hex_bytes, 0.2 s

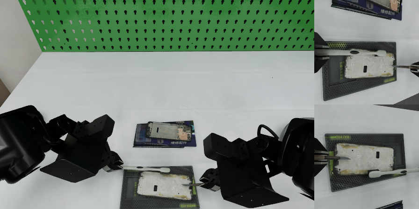R 137 521 218, -51 86 5, 10 0 100, 9. L -113 520 269, 61 79 -3, -3 -2 -100, 10. Camera 580, 0 71 71, 100 -1 0

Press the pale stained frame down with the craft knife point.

7388117CB8059237EEFFF8288006937DD765844F90
